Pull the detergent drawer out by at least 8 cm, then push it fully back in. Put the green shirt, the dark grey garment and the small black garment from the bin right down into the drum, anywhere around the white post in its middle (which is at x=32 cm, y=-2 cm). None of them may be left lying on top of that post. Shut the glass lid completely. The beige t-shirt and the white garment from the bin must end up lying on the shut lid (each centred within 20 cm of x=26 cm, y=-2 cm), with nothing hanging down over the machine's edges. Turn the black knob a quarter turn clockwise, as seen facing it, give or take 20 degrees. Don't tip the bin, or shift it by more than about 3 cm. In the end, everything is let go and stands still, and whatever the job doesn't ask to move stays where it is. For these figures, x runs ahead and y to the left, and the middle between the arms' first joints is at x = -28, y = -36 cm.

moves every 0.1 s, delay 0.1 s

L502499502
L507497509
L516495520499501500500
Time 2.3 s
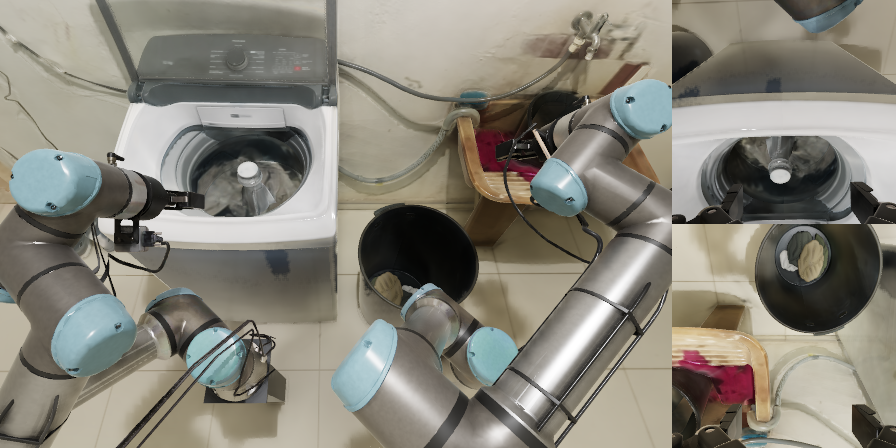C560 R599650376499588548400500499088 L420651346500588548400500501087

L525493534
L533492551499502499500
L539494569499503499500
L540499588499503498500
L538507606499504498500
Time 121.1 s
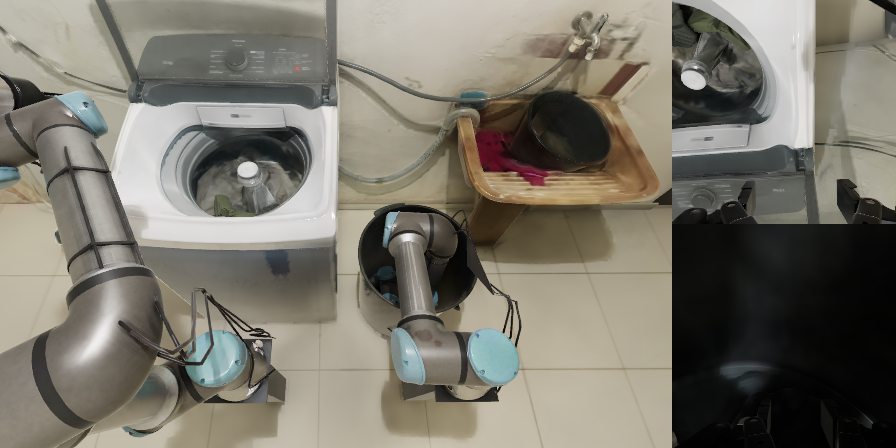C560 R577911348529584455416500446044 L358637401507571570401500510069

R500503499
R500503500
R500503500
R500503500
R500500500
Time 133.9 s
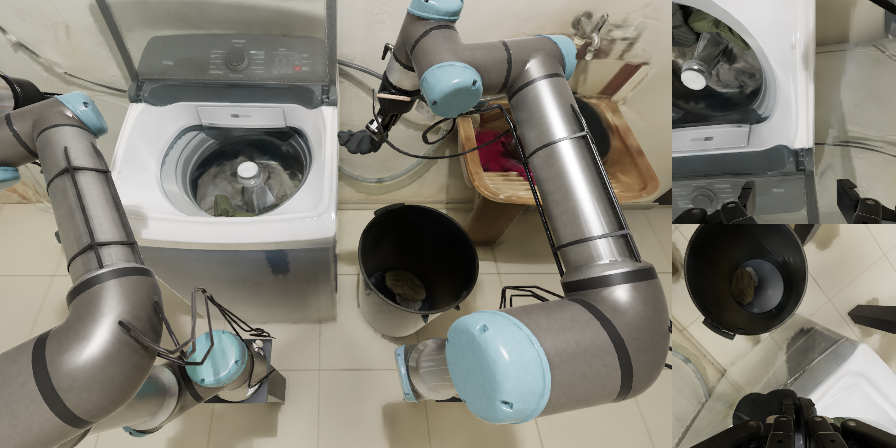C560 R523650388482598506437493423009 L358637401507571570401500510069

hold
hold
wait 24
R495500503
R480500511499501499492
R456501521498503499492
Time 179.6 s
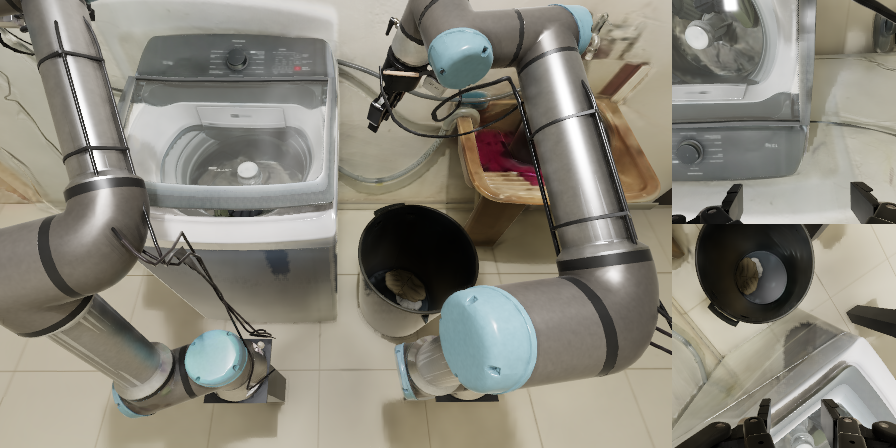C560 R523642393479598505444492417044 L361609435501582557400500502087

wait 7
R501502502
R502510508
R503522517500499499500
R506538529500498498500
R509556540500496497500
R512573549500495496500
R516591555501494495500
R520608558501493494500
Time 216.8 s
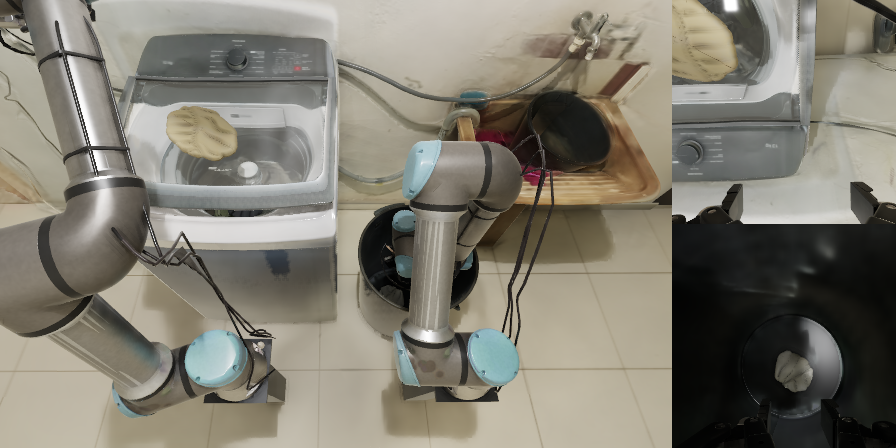C560 R563809376513599494402512481044 L361609435501582557400500502087

hold
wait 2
R501504502
R501515510
R502531521499500501500
R504552533
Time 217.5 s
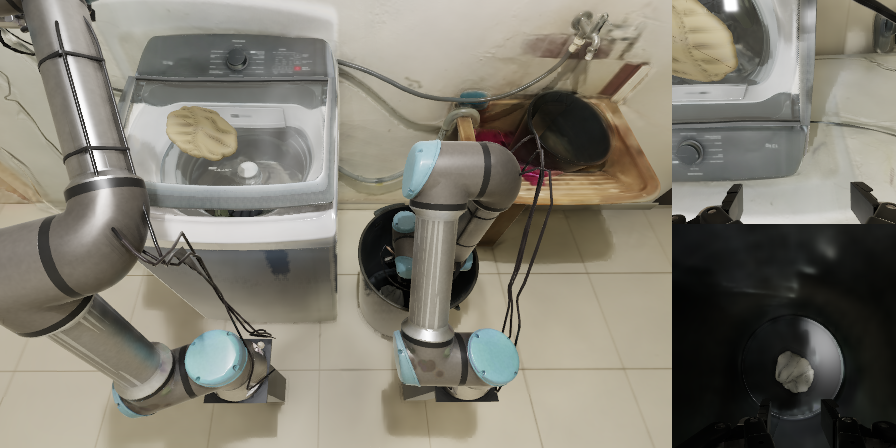C560 R564810376513599493402512482044 L361609435501582557400500502087

R506574542498500503500
R507597546498500503500
R508617546498500504500
R506596534498500503500
R507608529498500504500
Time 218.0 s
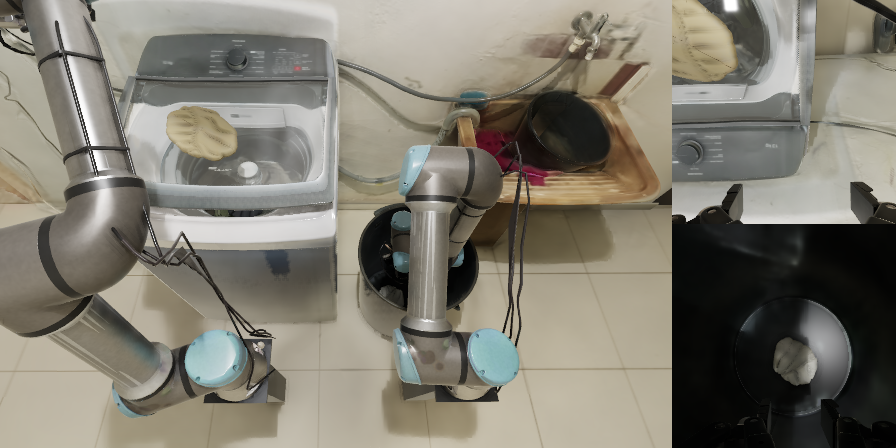C560 R566833388511599492402509482044 L361609435501582557400500502087

R507618521498500504500
R507634513498500504500
R505608507499500503500
R505613498499500503500
R504613490499500504500
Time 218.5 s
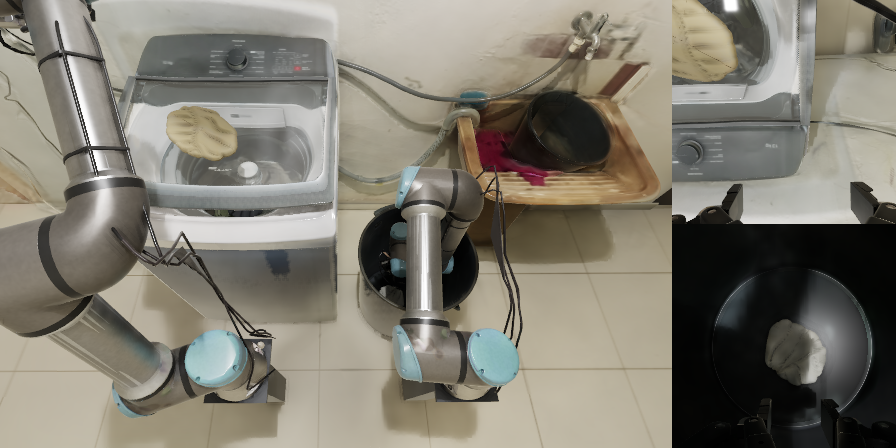C560 R568868395508599489402505482044 L361609435501582557400500502087

R503616483498500504500
R502611478498500504500
R500595476499500503500
R499571479
R499546485
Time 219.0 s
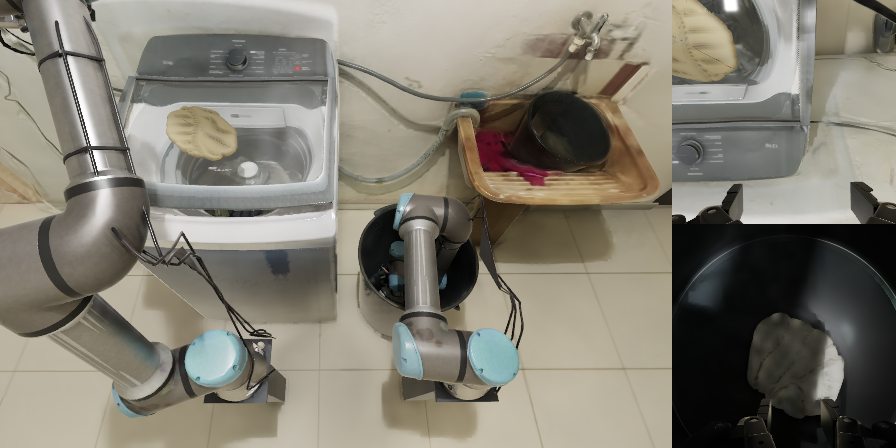C560 R569901390504599488402502482044 L361609435501582557400500502087

R499526491
R499513496
R500506499
R500502501
hold
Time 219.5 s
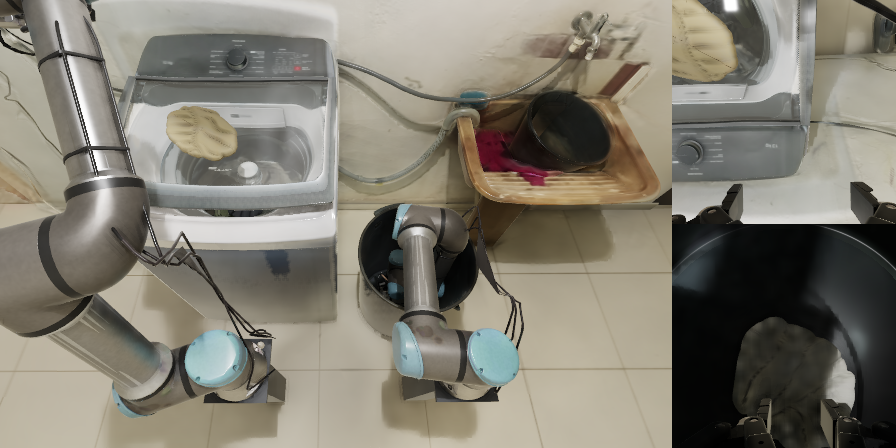C560 R569910387503599488402501482044 L361609435501582557400500502087

R500498502
R500498501
R500498501
R500498501
R500498501
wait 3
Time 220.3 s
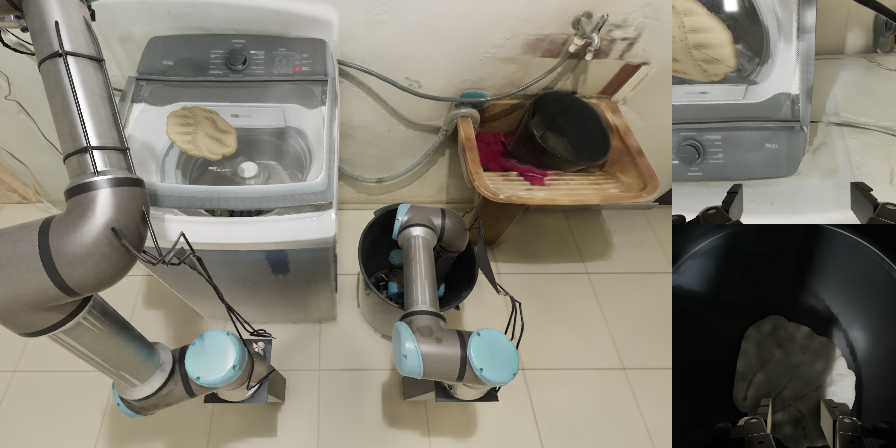C560 R569910387503599488402501482044 L361609435501582557400500502087

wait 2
R500501500
R500502500
R501503500
R501504501
R502505500
R502504500
R501504500
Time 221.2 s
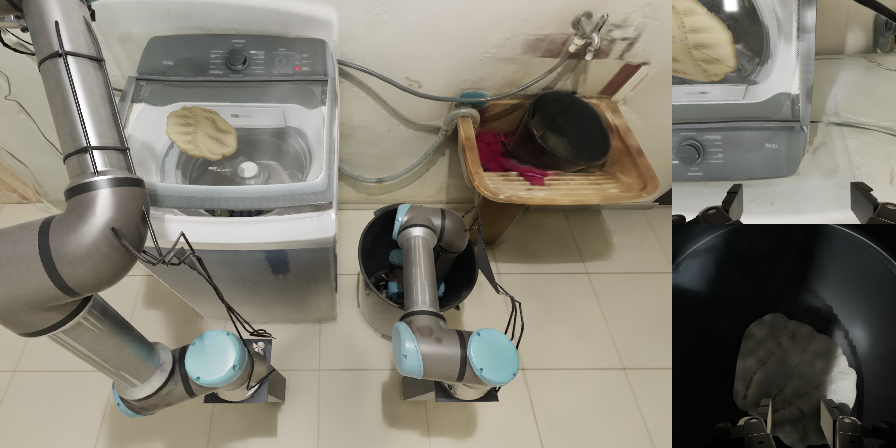C560 R569910388503599488402501482044 L361609435501582557400500502087

R501504499
R501504499
R501504499
R501504499
R501504499
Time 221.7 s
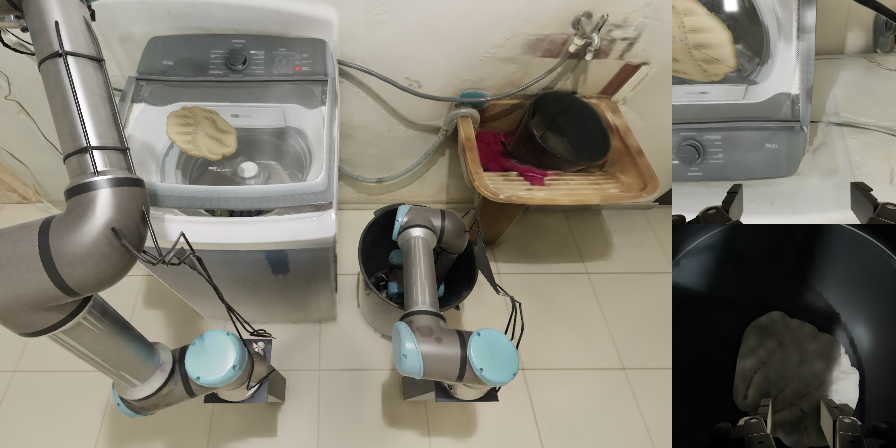C560 R569911388503599488402501482044 L361609435501582557400500502087

R500504499
R500504499
R500503498
R500503498
R500504498
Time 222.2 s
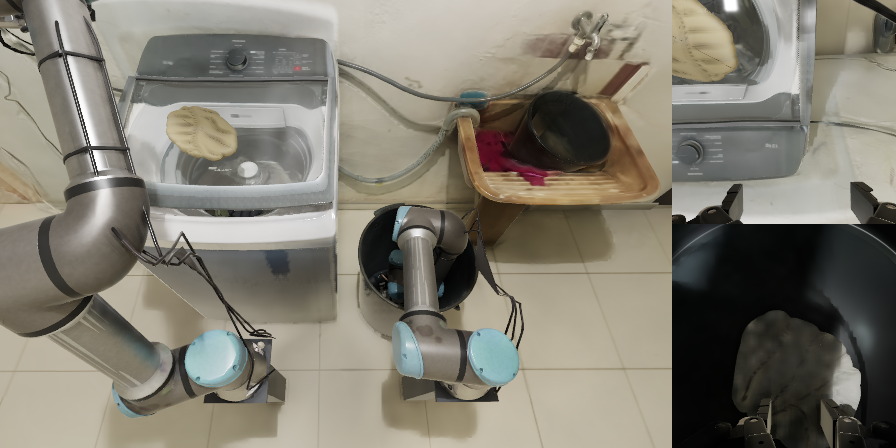C560 R569912388503599488402501482044 L361609435501582557400500502087

R500503499
R500504499
R500504499
R500504499
R500500500
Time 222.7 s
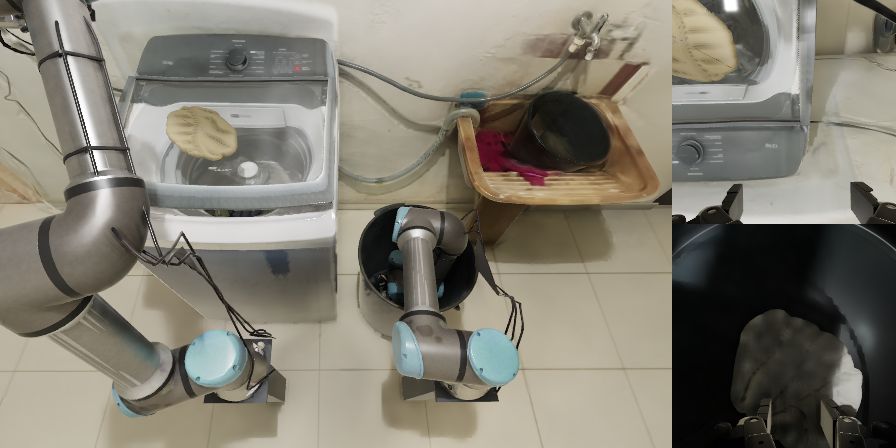C560 R569913388503599488402501482044 L361609435501582557400500502087

R500500500
R500499500
R500498499
R500497500
R500496500
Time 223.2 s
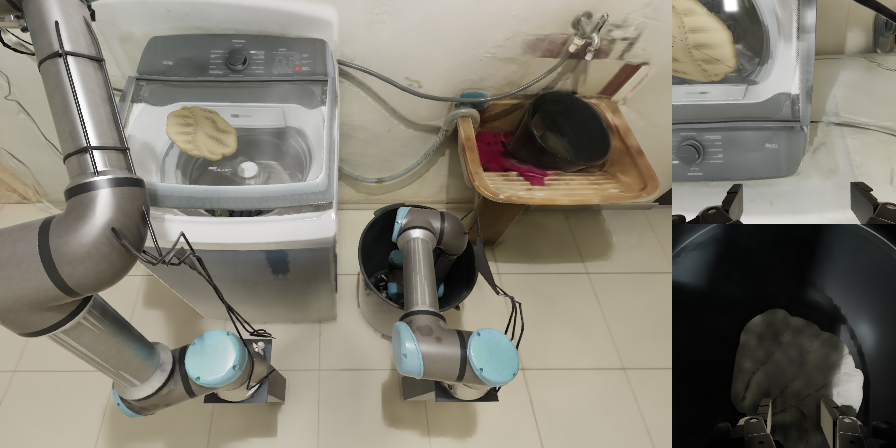C560 R569913388503599488402501482044 L361609435501582557400500502087

R500496500
R500497500
R500498500
R500499501500500500460
R500499501501500500460
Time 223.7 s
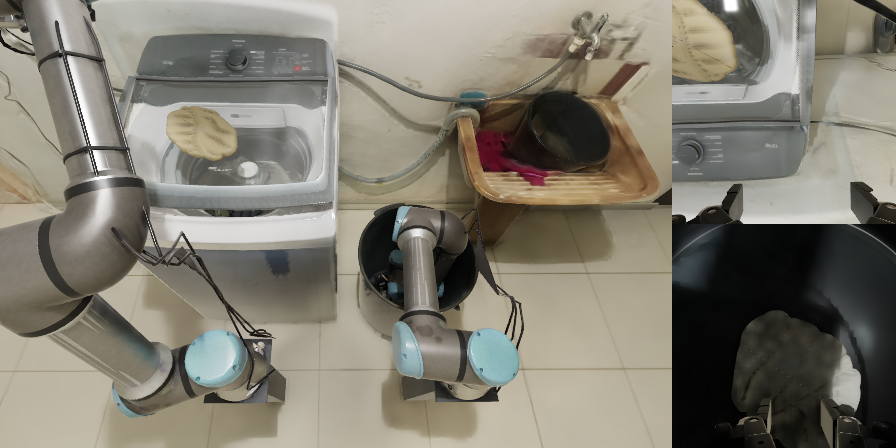C560 R569912388503599488402501482044 L361609435501582557400500502087

R500499501501500500460
hold
R500500500500500500472
R500500500500500500487
R500500500500500500491
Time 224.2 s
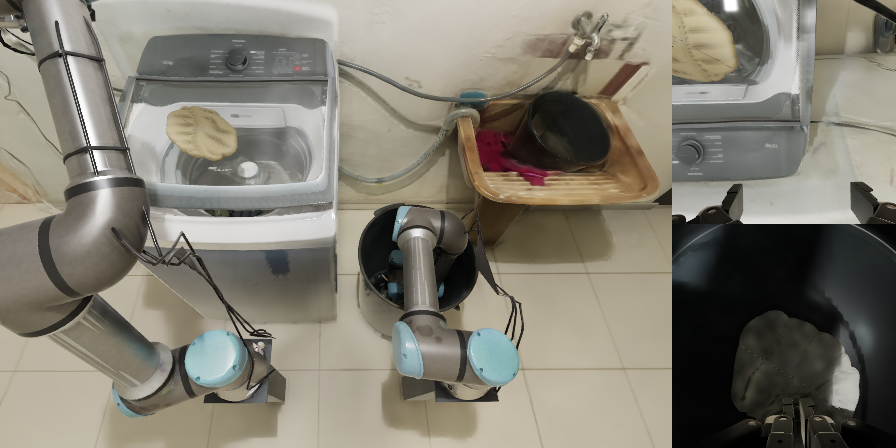C560 R569912388503599488402501482009 L361609435501582557400500502087

R500500500500500500491
R500500500500500500491
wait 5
R500501500
hold
hold
R500500500
hold
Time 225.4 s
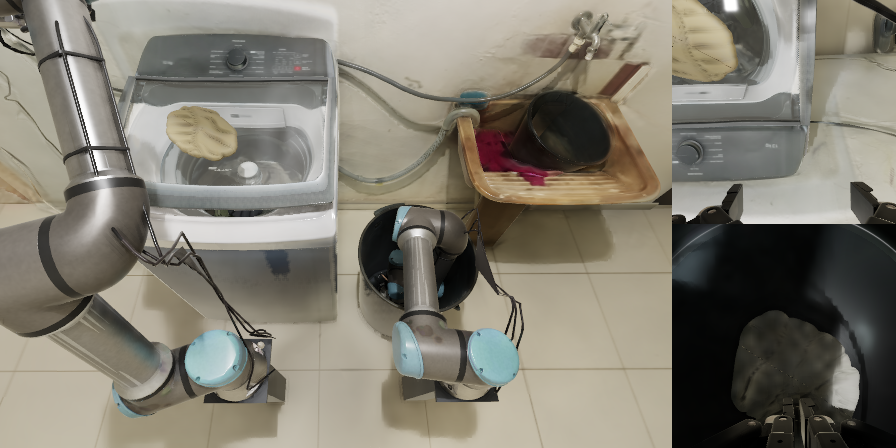C560 R569912388503599489402501482009 L361609435501582557400500502087

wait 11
R500485501
R500470502
R500446503
R499426504
R498413501501499499491
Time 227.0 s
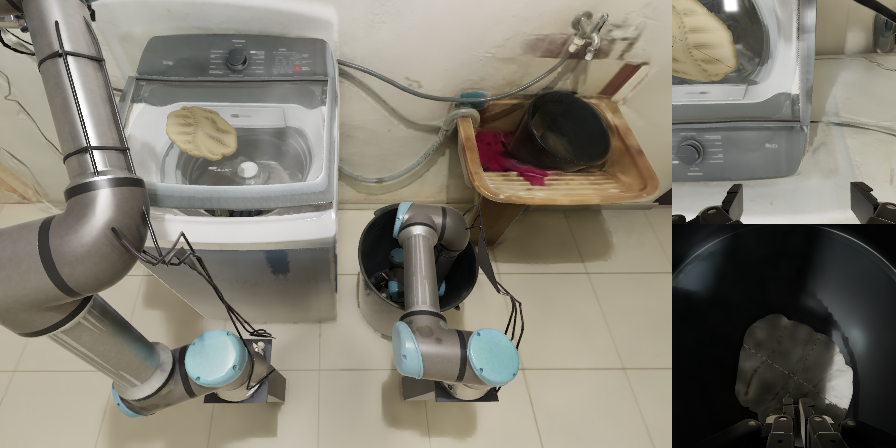C560 R569906388503599488402501482009 L361609435501582557400500502087

R498429500
R498425497501497498491
R498421493500496497491
R497413491500495497491
R498430492500496497491
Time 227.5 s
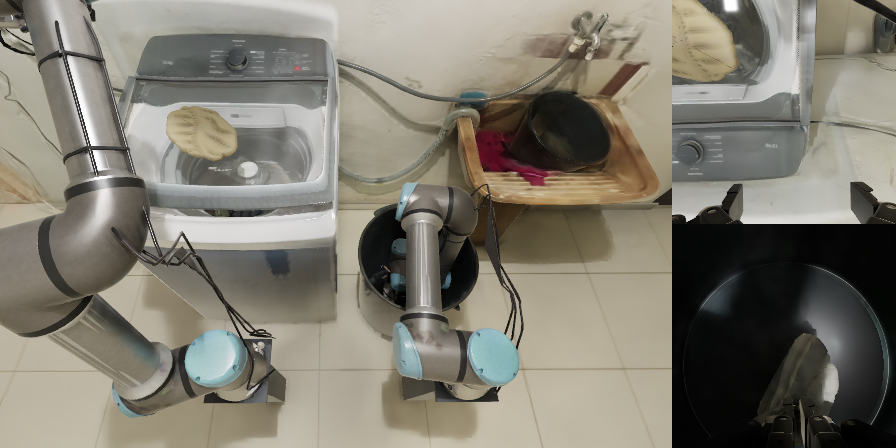C560 R568883387505599488402502480009 L361609435501582557400500502087

R498426491500496497491
R497422490500495497491
R497413489500495496491
R498430491501496497491
R497426490500496497491
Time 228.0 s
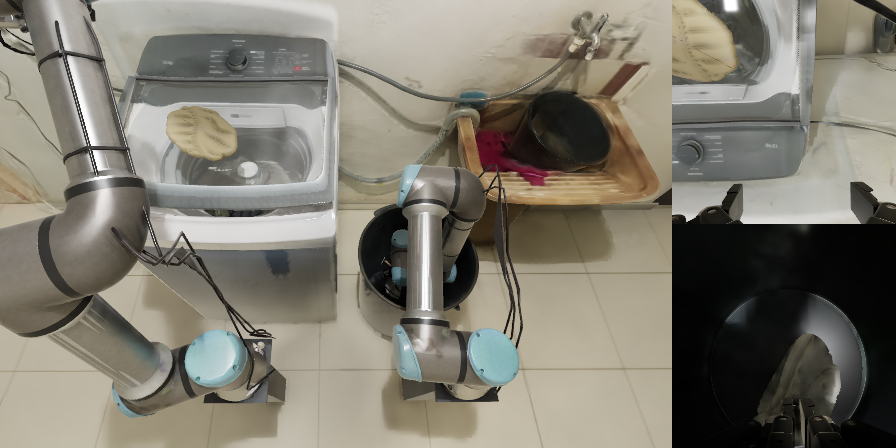C560 R568859384508599488403505475009 L361609435501582557400500502087

R497423490500495497491
R497414490500495497491
R496406490500494496491
R497426492500496497491
R497424493500495497491
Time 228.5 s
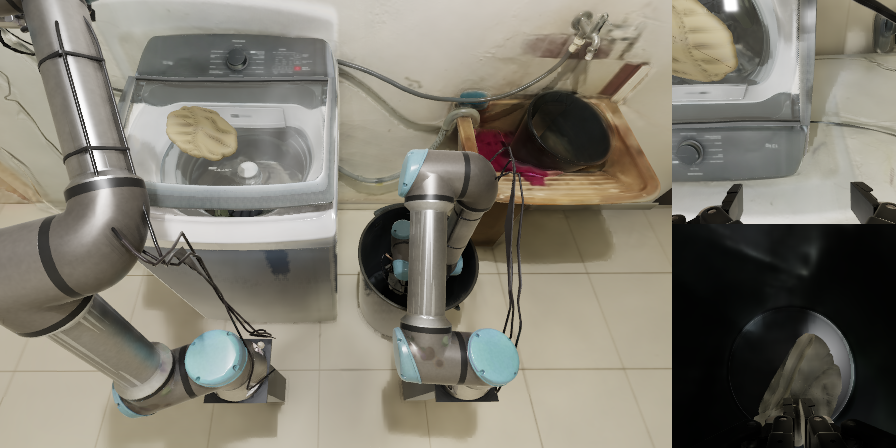C560 R567835381512599489405508470009 L361609435501582557400500502087

R497421494500494498491
R497412495500493499491
R497430496500494499491
R497426497501493501491
R496422498501492502491
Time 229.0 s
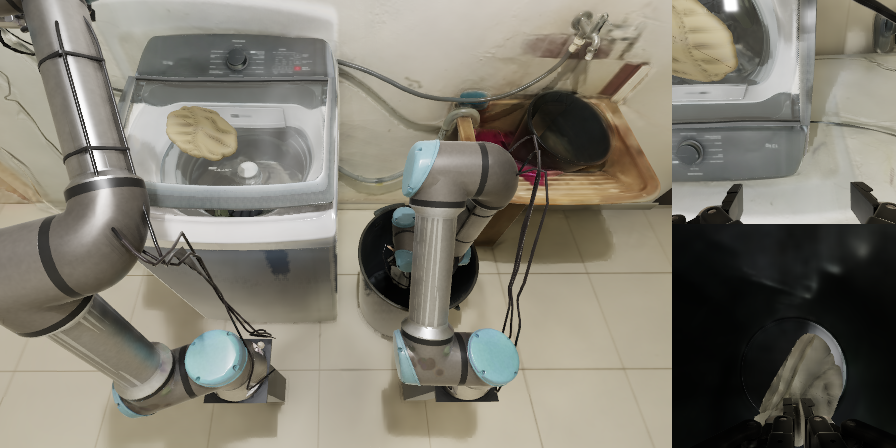C560 R566811379515598490407510465009 L361609435501582557400500502087

R496413499501490503491
R495406501500489504491
R496426501500491503491
R496424502500491504491
R495421502500491504491
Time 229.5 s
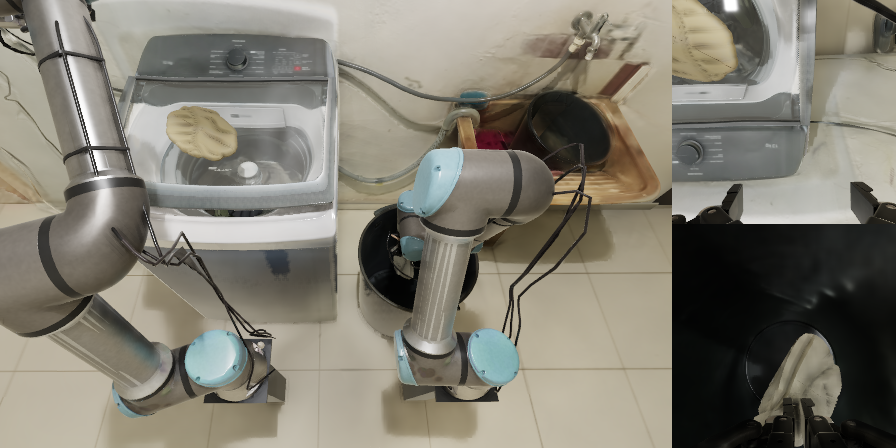C560 R564787379513599491410507456009 L361609435501582557400500502087

R493413504500490504491
R494430503500492503491
R493425505501491503491
R490422505501491503491
R487413506501489504491
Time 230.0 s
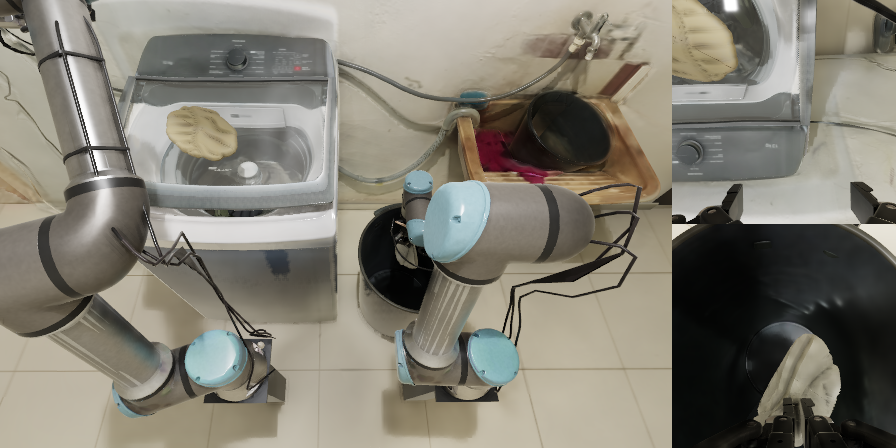C560 R563764380510599492415504448009 L361609435501582557400500502087

R489430505501492503491
R485426506501491504491
R483423506502491505491
R478415508503490506491
R482432506503492505491
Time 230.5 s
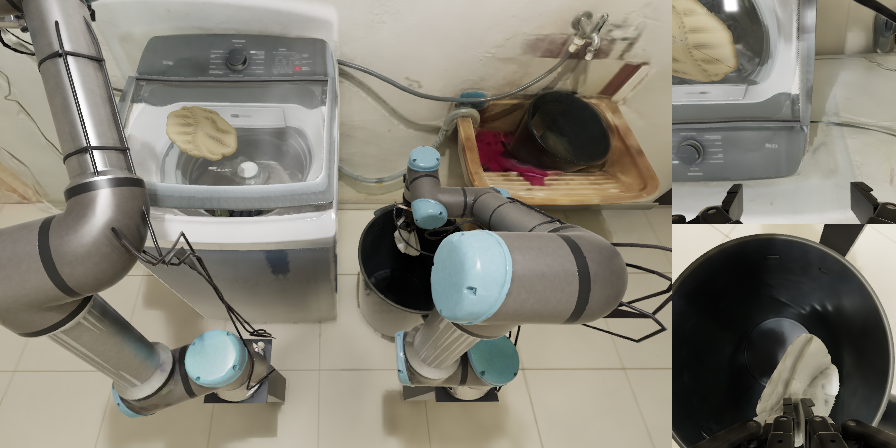C560 R559741382506600493420501440009 L361609435501582557400500502087

R479428507504491505491
R476425507504490506491
R471417509505489507491
R476433507504491505491
R473429508504491506491
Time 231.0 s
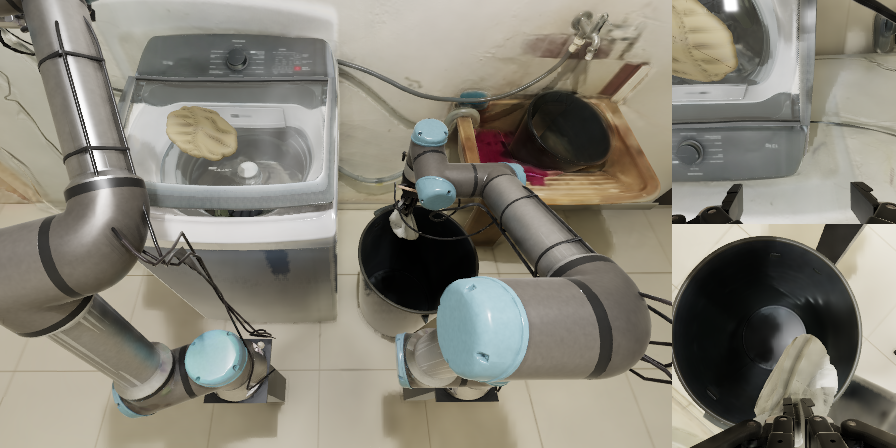C560 R552719384501600497426499432009 L361609435501582557400500502087

R471426508504491506491
R466418509504490507491
R473434507503492505491
R471430508504491505491
R469427508504491506491
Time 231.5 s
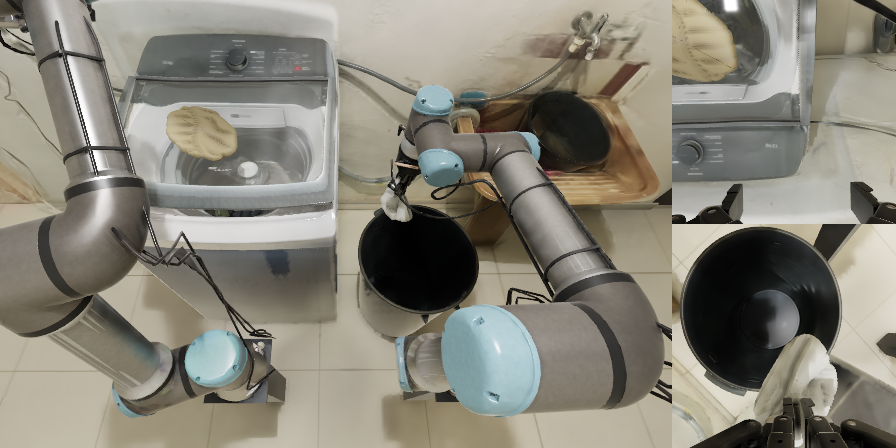C560 R543697386494600501433497426009 L361609435501582557400500502087

R466419509505490507491
R472434507504492505491
R471430507504491506491
R469427508504491506491
R466419509504490507491
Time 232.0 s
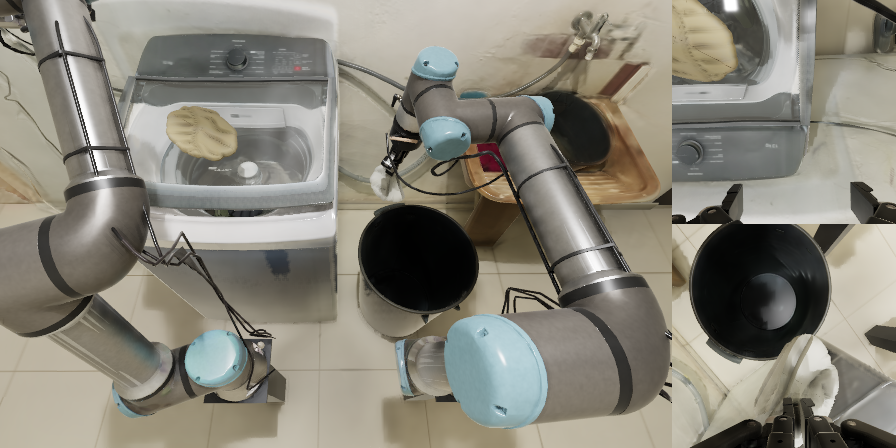C560 R534676388488599504440496420009 L361609435501582557400500502087

R473435507503492505491
R471431508503491505491
R469428508504491506491
R466420509504490507491
R472436507504492505491
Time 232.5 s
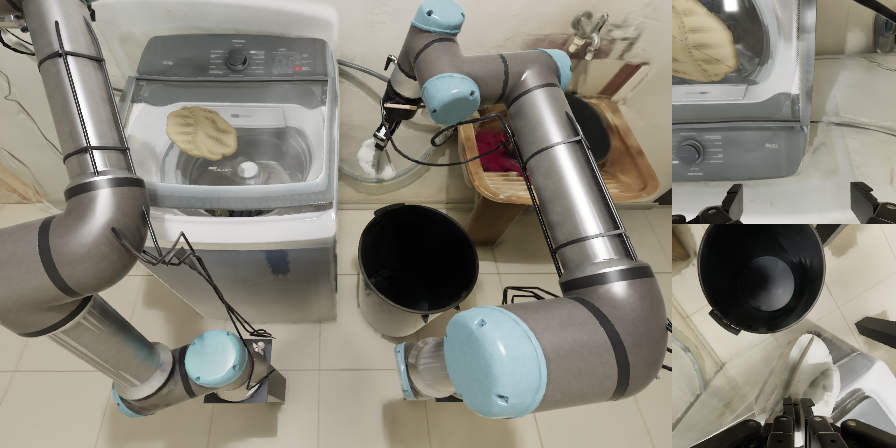C560 R525655391482598506449495414009 L361609435501582557400500502087

R480454505503494504491
R489473502502496502491
R494486501
R497493501
R499497501
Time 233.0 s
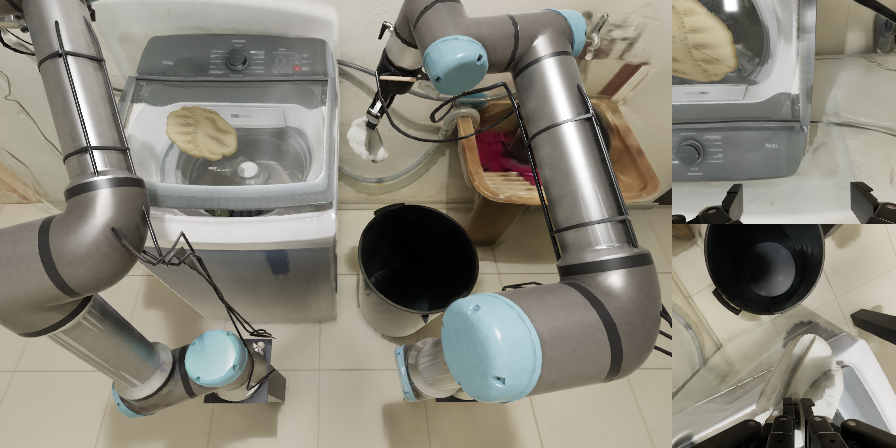C560 R519642392478597507454496411009 L361609435501582557400500502087

hold
hold
hold
hold
hold
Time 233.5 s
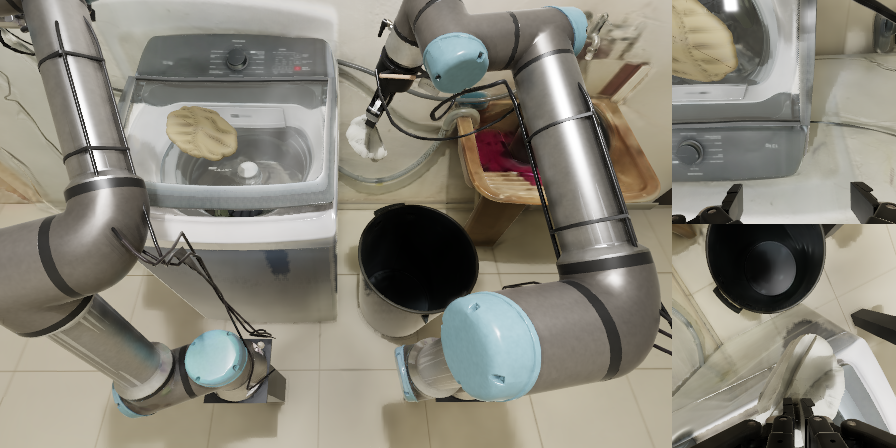C560 R519641392477597507455496411009 L361609435501582557400500502087

hold
hold
hold
hold
hold
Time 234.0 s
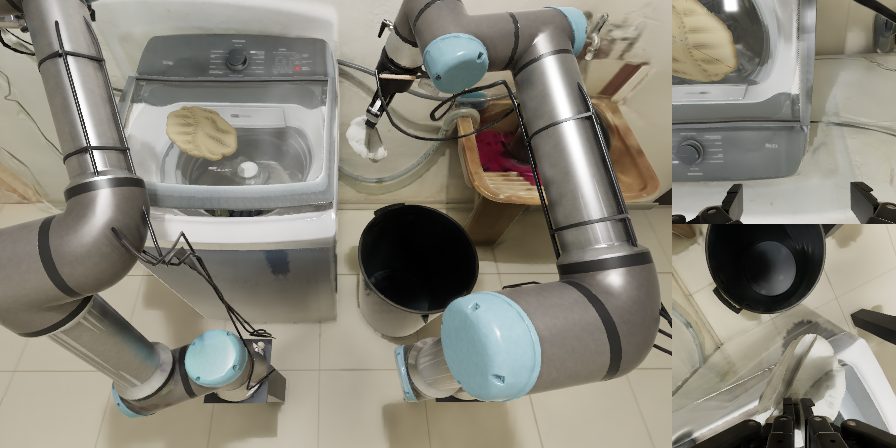C560 R519641392477597507455496411009 L361609435501582557400500502087

hold
hold
hold
hold
hold
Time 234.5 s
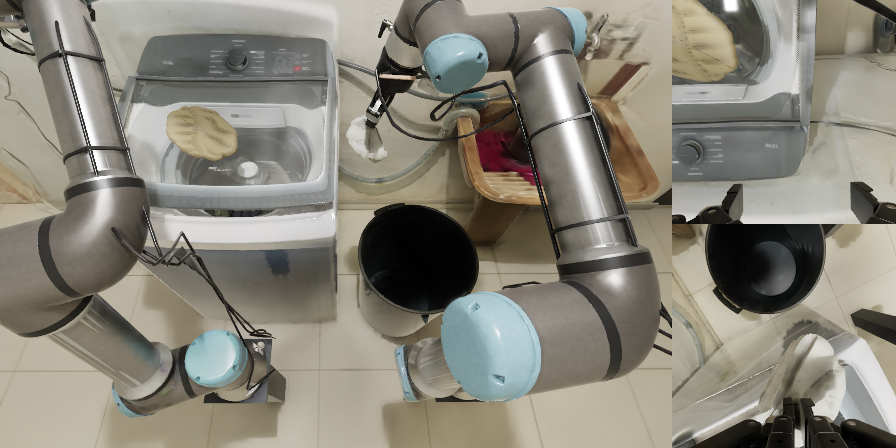C560 R519641392477597507454496411009 L361609435501582557400500502087

hold
hold
hold
hold
hold
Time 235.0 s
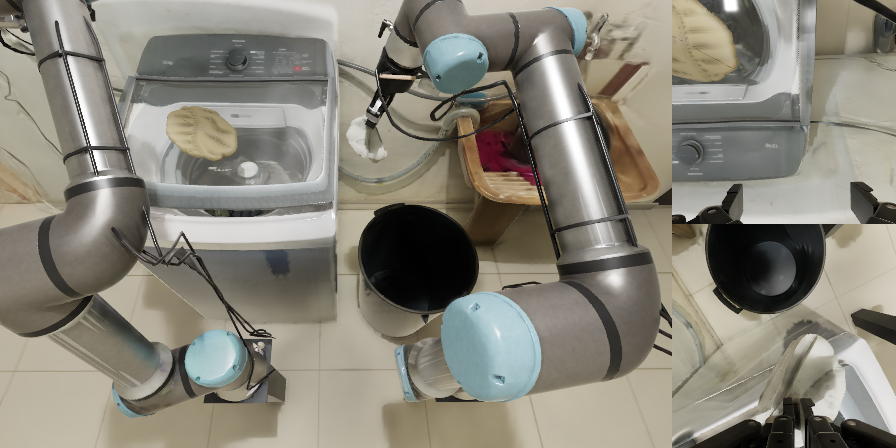C560 R519641392477597507454496411009 L361609435501582557400500502087

hold
hold
hold
hold
hold
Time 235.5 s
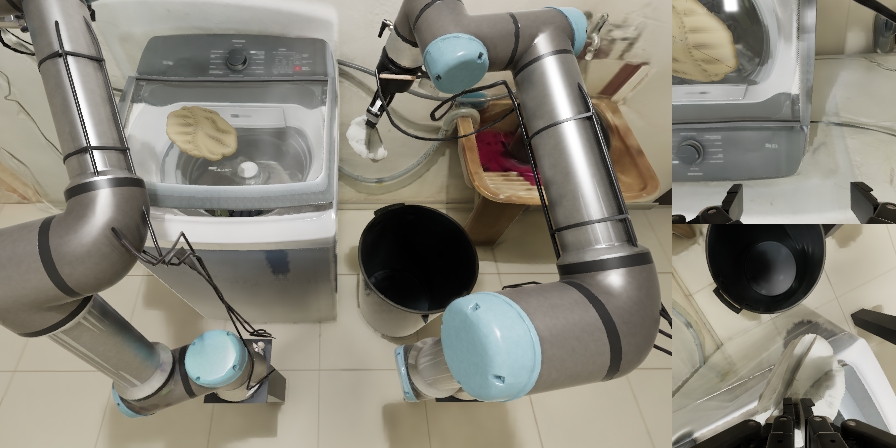C560 R519641392477597507454496411009 L361609435501582557400500502087

hold
hold
hold
hold
hold
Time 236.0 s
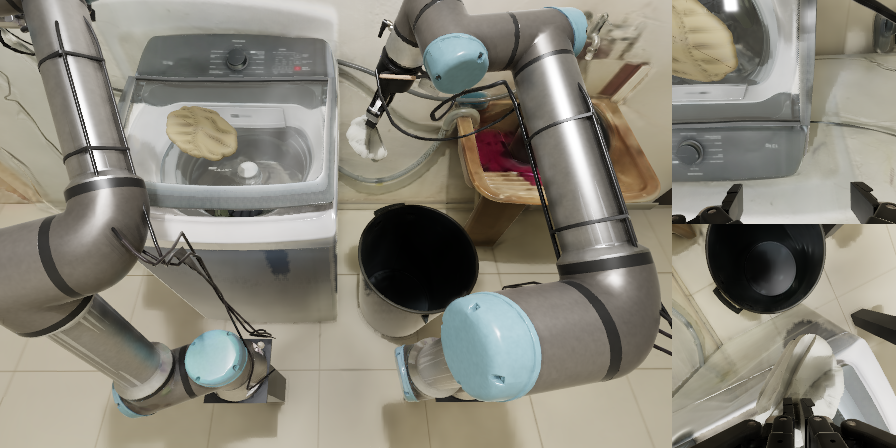C560 R519641392477597507454496411009 L361609435501582557400500502087

hold
hold
hold
hold
hold
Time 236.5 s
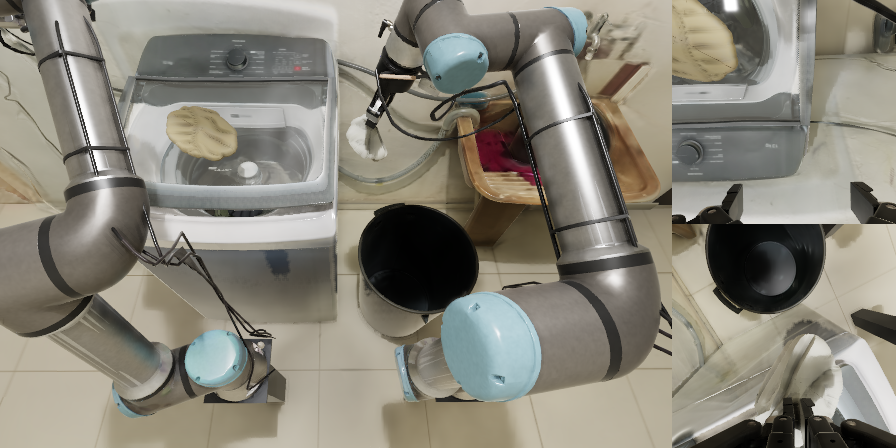C560 R519641392477597507454496411009 L361609435501582557400500502087

hold
hold
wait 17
R498500501499501500492
R494501504498503499492
R487502510497506499492
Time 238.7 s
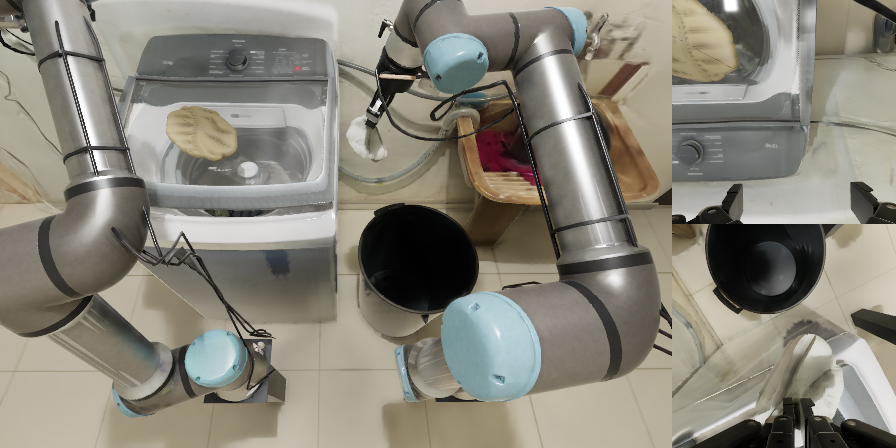C560 R519641392477597507454496411009 L361609435501582557400500502087

R479504517496510497492
R470507523495514496492
R460511529494518495492
R450516533493522494492
R440520535493525493492
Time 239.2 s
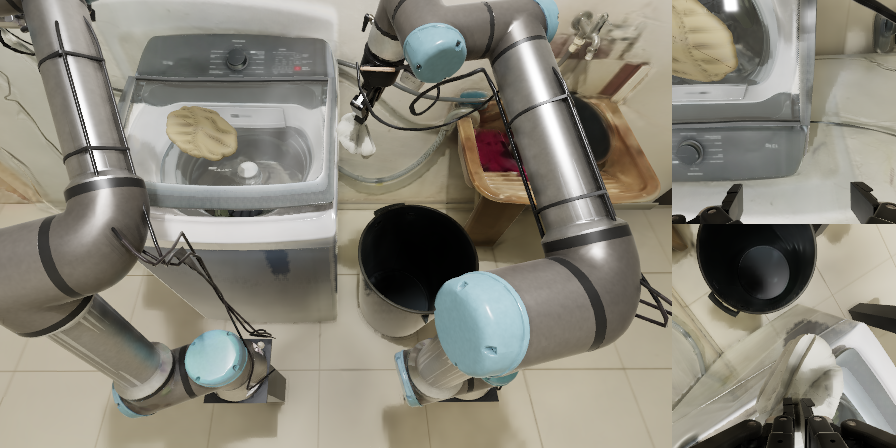C560 R512643398481598505444494417009 L361609435501582557400500502087

R431526536494527492492
R424531534494529492492
R418536531496530491492
R414540527497530491492
R412543522498529491492
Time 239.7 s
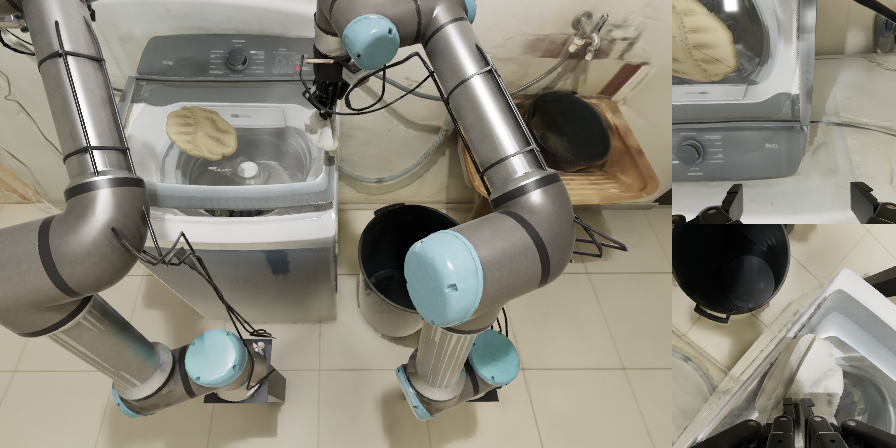C560 R491651408490599503423494437009 L361609435501582557400500502087

R413544516499528491492
R417544511500526492492
R424543506501524493492
R433539502502521494492
R445533500502517495492
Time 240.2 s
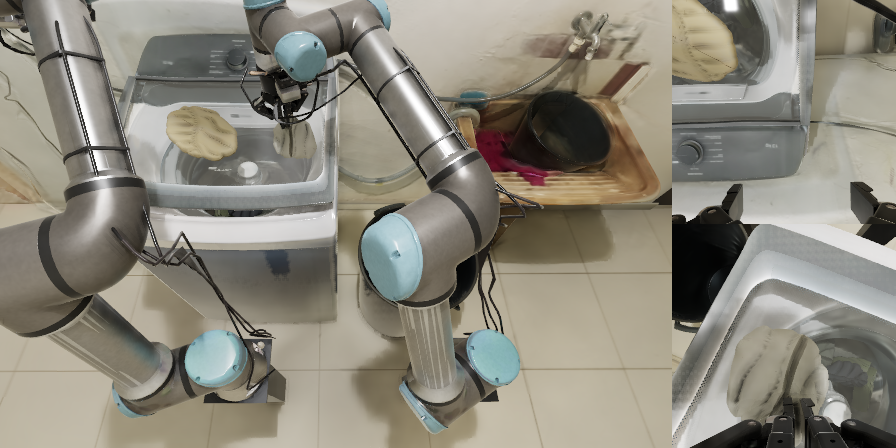C560 R466664412500600503408501461009 L361609435501582557400500502087

R460525499502512497492
R474516499501508498492
R485509499501504499492
R492505500
R496502500
